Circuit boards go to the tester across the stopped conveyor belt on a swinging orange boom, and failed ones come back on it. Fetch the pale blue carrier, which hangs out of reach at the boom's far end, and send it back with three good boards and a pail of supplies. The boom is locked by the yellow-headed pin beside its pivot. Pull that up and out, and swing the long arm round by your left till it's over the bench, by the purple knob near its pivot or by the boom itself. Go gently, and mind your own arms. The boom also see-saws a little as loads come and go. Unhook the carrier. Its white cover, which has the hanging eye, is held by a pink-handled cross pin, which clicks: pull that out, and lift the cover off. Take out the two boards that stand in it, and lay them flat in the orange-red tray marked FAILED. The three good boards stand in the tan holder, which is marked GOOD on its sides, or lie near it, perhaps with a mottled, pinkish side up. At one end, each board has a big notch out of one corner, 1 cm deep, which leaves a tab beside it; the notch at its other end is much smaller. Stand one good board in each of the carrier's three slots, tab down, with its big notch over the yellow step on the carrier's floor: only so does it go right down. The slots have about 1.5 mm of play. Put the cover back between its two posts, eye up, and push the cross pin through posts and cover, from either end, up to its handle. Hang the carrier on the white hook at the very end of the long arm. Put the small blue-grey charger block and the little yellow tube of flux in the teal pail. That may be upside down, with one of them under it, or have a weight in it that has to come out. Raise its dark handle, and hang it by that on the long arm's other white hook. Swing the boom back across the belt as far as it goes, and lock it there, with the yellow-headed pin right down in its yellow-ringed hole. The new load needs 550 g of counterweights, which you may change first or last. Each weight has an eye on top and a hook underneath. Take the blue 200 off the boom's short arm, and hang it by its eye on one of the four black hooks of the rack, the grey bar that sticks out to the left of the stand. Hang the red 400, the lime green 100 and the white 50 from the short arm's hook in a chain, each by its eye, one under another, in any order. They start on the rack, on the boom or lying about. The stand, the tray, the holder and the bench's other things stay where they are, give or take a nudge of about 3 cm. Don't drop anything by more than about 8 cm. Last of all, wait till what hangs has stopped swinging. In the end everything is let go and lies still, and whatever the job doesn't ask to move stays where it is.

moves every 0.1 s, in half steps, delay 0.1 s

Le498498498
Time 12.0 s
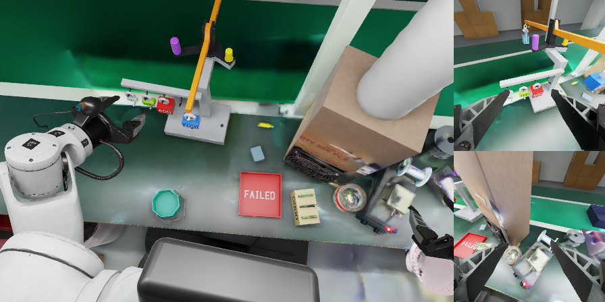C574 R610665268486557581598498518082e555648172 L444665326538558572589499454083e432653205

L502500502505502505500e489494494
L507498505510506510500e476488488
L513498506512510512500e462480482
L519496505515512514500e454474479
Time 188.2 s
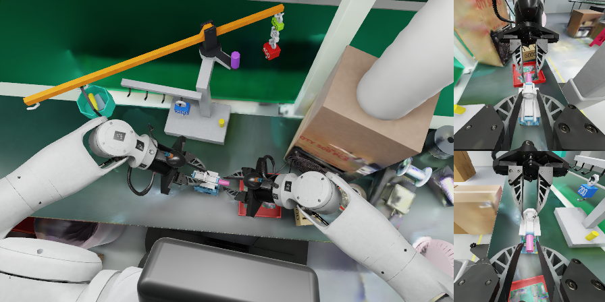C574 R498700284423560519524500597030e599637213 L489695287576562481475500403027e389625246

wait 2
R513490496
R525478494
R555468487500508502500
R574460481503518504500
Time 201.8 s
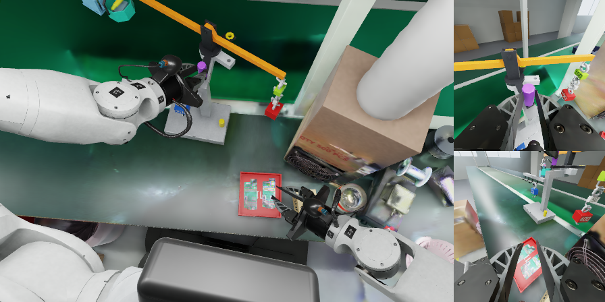C574 R531689277435553554564500577030e615601198 L487659348555550567577500436022e403566283

L459500519
L459500523
L462500527
L463500531
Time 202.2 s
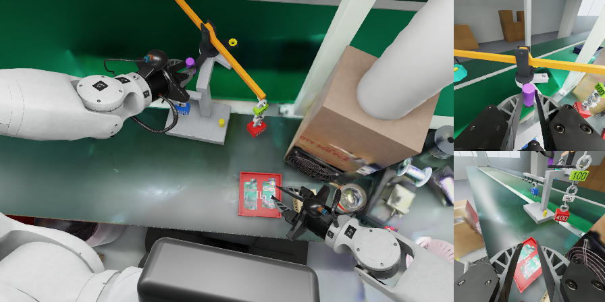C574 R531689277435553554564500577030e615601198 L481659350556550566577499436022e400566279

L467500532
L469500534
L475500533
L479500530
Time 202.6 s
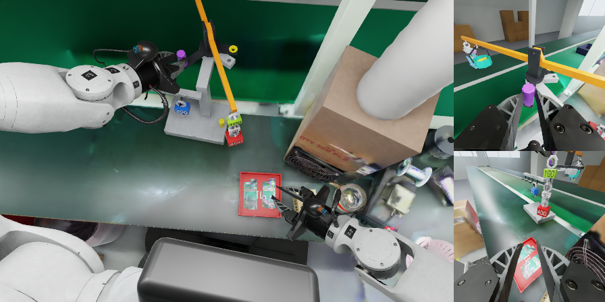C574 R531689277435553554564500577030e615601198 L474659356555550567577500436022e399567278

L484500527
L490500524
L492500522
L493500517
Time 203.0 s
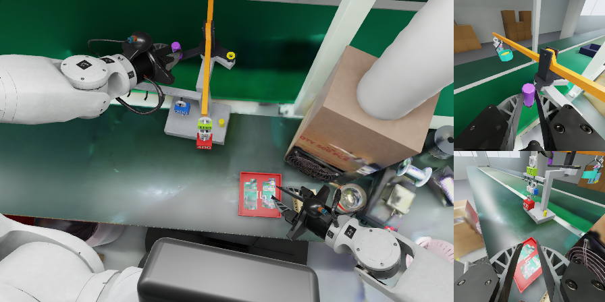C574 R531689277435553554564500577030e615601198 L471659361555550567577500437022e399567279

L496500515
L496500513
L497500509
L497500507
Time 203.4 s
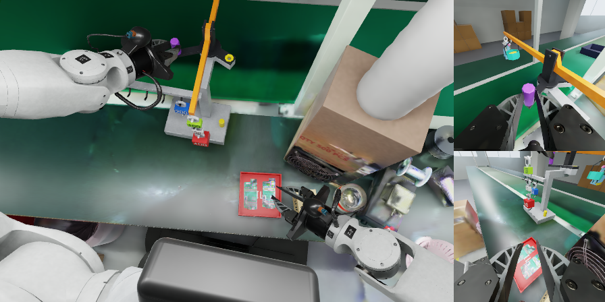C574 R531689277435553554564500577030e615601198 L471659364555550567577500437022e400568280

L499500504
hold
hold
hold
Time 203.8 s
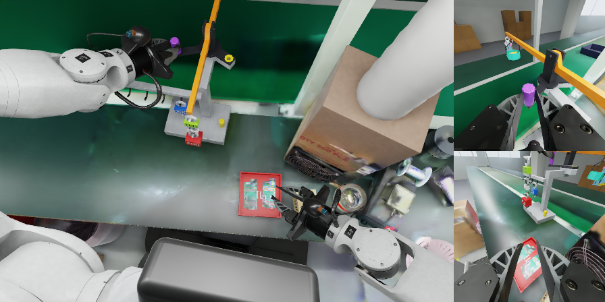C574 R531689277435553554564500577030e615601198 L471659364555550567577500437022e400568280

hold
hold
hold
R484510515504506501507
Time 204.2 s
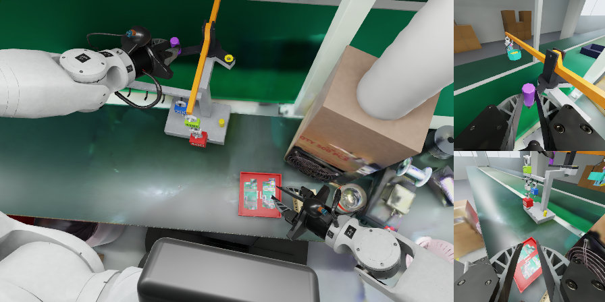C574 R531689277435553554564500577030e614603197 L471659364555550567577500437022e400568280

R467520532507512505507
R443536558510520510500
R431548581514528512500
R423554598516532513500
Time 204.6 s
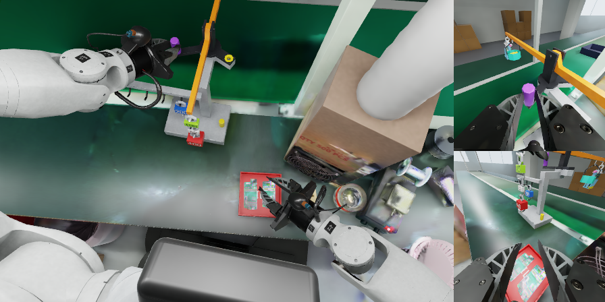C574 R522694286439547564572498569036e607619196 L471659364555550567577500437022e400568280

R423556609515532514500
R435552619514530512500
R444548623514528510500e370602545
R457540607512522508500e386574548
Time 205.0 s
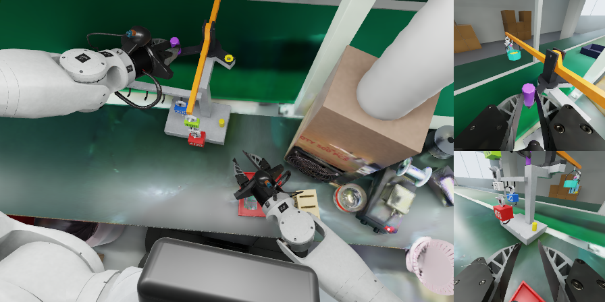C574 R507705308452533581586498552036e585647199 L471659364555550567577500437022e400568280

R469532591507518507500
R483524568505514503500
R486514547505510503500
R494510521
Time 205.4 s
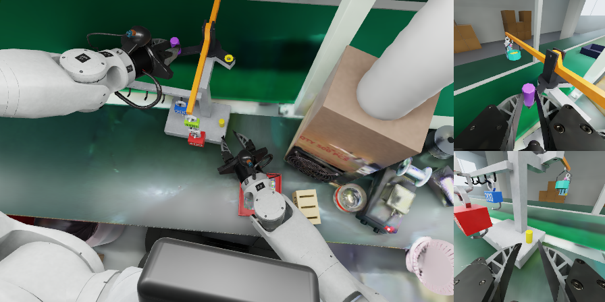C574 R501710325461527588591500541036e568657208 L471659364555550567577500437022e400568280

R497504509
hold
hold
hold
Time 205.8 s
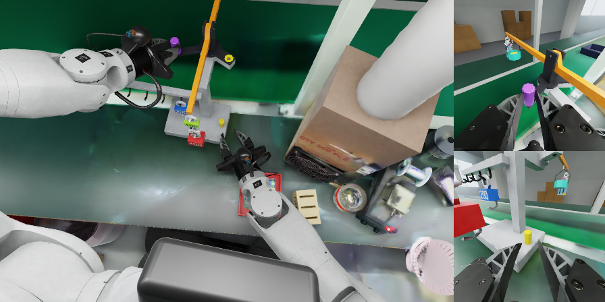C574 R501712326462526589592500540036e566658210 L471659364555550567577500437022e400568280

hold
hold
hold
hold
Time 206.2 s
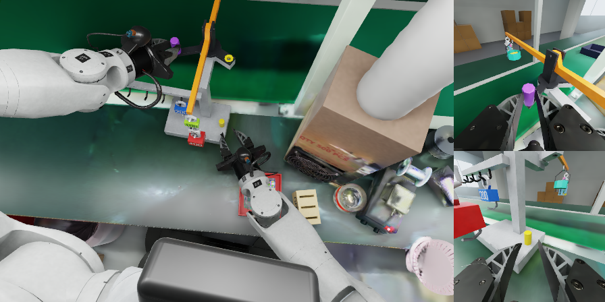C574 R501711326462526589592500540036e565658210 L471659364555550567577500437022e400568280

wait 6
R493502509
R485506521
R481508532
R482510536
R487508531
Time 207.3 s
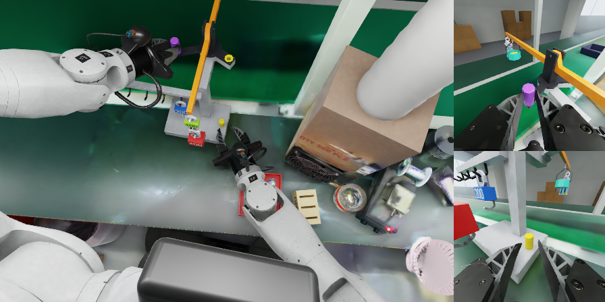C574 R498712330462526589592500539036e563659213 L471659364555550567577500437022e400568280

R490508522
R494506511500498500464
R496502503500498500464
R500500500500500500479
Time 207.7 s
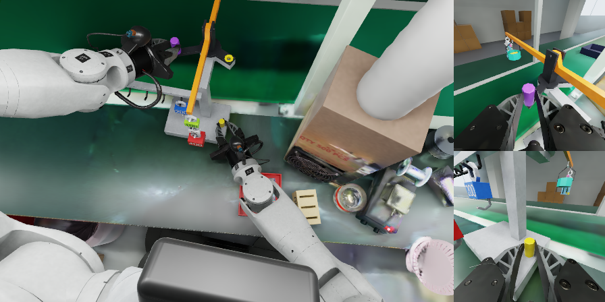C574 R496714335461526589592500540022e559659218 L471659364555550567577500437022e400568280

R500500500500500500484
R500500500500500500484
R500500498500500500484
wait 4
R500490500
R500480500
R500474500
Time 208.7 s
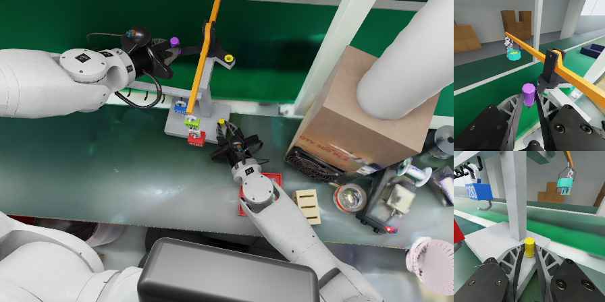C574 R496712335461526589592500540018e560659217 L471659364555550567577500437022e400568280

R500472500
R502468500
R502464500
R507442491498502500490
